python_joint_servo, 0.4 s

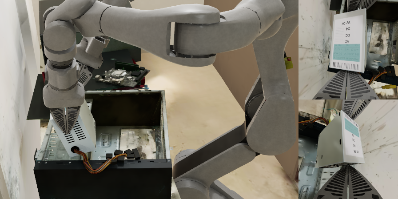R joints 17 -30 -90 -113 35 -50 26, 410 162 282, 36 53 -77, 84 18 52, 0. L joints -58 71 130 -111 -36 51 -62, 360 320 284, 12 -15 -98, -93 -36 -5, 0. Base. Camera -5 1151 978, 13 -82 -56, -99 -16 0
right.servo_j([0.302, -0.525, -1.574, -1.967, 0.603, -0.870, 0.447])
right.gripper.move(0.000)
left.servo_j([-1.014, 1.243, 2.261, -1.932, -0.634, 0.898, -1.074])
left.gripper.move(0.000)
base.move(0.000, 0.000, 0.000)

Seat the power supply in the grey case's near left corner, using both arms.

right.servo_j([0.281, -0.543, -1.517, -1.995, 0.598, -0.898, 0.472])
left.servo_j([-1.039, 1.250, 2.274, -1.947, -0.614, 0.894, -1.106])
